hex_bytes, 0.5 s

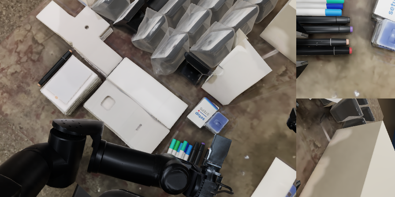R 436 894 126, 8 59 80, 100 0 -9, 107. L 171 1045 -56, 15 99 6, 91 -12 -39, 40. Camera 1093, 0 99 17, 100 0 0

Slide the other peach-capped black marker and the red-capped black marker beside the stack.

80080080080080080000080B7E88AF8137DE7E89DA
